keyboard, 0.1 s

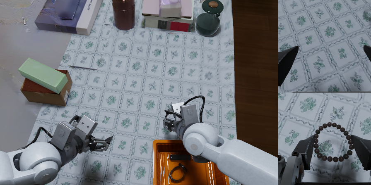R 131 931 435, -13 79 60, 98 0 21, 58. L -132 843 349, 39 71 59, 84 0 -55, 98. Camera 1015, 0 86 51, 100 0 0

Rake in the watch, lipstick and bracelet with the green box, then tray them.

R> d10 r5 s25 k1 e1 x10
